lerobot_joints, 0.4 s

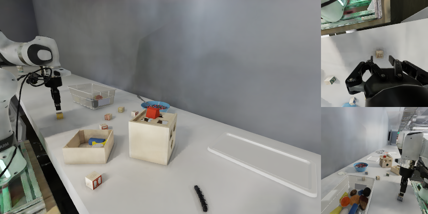R joints 33 -30 8 -168 5 139 45, 247 202 64, 1 0 -100, 15 99 0, 61. Camera 59 -748 357, 68 66 -32, 70 -71 4
{"j1.pos": 32.8, "j2.pos": -30.3, "j3.pos": 7.9, "j4.pos": -168.4, "j5.pos": 4.8, "j6.pos": 138.6, "j7.pos": 45.2, "grip.pos": 69}

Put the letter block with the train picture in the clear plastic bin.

{"j1.pos": 31.6, "j2.pos": -20.5, "j3.pos": 8.9, "j4.pos": -168.8, "j5.pos": 4.8, "j6.pos": 148.4, "j7.pos": 46.6, "grip.pos": 69}
